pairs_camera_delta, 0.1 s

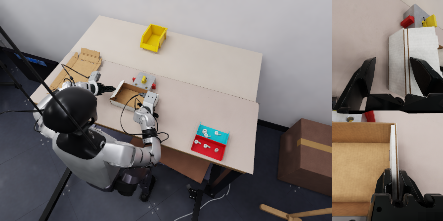R -68 -14 1063, 24 -18 95, 93 32 -18, 9. L -288 -109 1086, 61 -7 79, 79 -2 -62, 55. Camera 937, 0 -50 -86

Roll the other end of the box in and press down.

R: position x=+0 y=+3 z=+2 rotation rx=-0.5 ry=+0.4 rz=-0.1 grip=-9 | L: position x=+18 y=+8 z=-6 rotation rx=-0.9 ry=+1.3 rz=+0.3 grip=-15
